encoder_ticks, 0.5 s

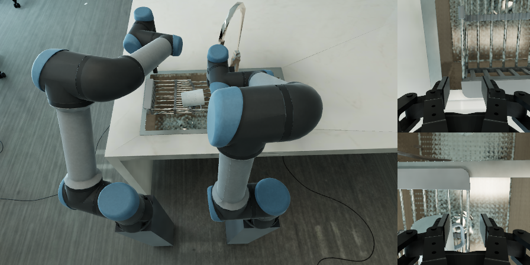R joints -177 -79 119 -136 -90 93, 498 -94 95, 11 0 -99, -99 1 -11, 36. L joints -196 -57 84 -116 -90 75, 688 191 100, -1 1 -100, -100 2 1, 38. Camera -192 -20 989, 49 0 -87, -3 -100 -2
31,1145,3407,497,1021,3106,36,-185,1395,3000,733,1026,2899,38

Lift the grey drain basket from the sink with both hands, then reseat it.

33,1115,3385,543,1019,3107,85,-184,1374,2978,770,1027,2900,85
